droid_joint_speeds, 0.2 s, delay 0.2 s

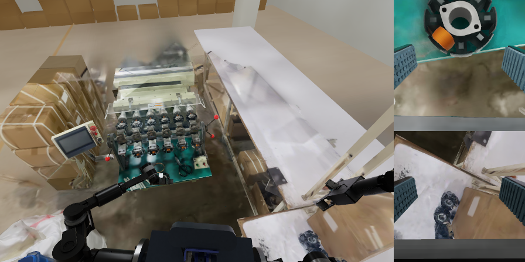R joints 55 2 -106 101 125 -20, 298 -499 532, 31 -3 -95, 62 -75 22, 84. L joints 23 56 -74 128 -57 122, 568 280 34, 43 4 -90, 9 -100 0, 84. Camera -83 11 1297, 68 4 -73, 7 -100 1

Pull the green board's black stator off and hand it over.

[0.00, 0.00, 0.00, 0.00, 0.00, 0.00, 0.00, 0.05, 0.07, 0.14, 0.01, 0.08, 0.04, 0.00]
